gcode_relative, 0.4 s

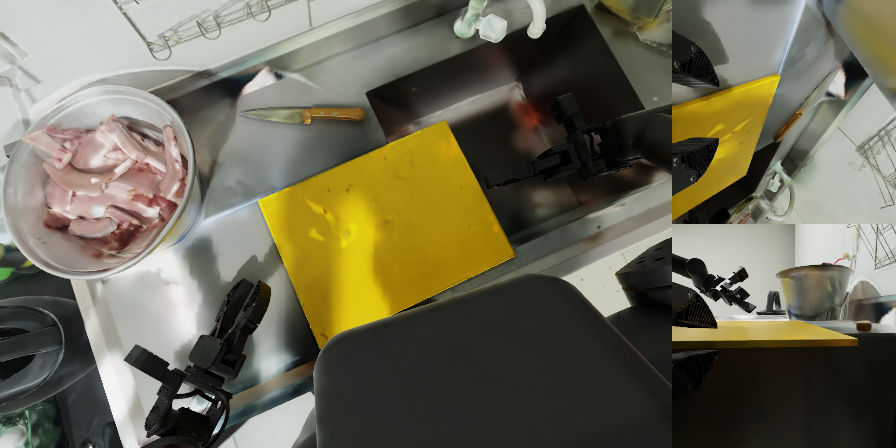R 228 -343 14, 15 98 -13, -1 -13 -99, 20. L 213 174 68, 65 -70 -30, -34 -62 70, 46. Camera 159 34 780, 14 -6 -99, -39 -92 0

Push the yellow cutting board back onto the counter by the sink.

T1 G91 G1 X-0.6 Y0.5 Z-0.4 A0.1 B0.0 C-0.1 S0.0
T2 G91 G1 X0.0 Y0.0 Z0.0 A0.0 B0.0 C0.0 S44.2
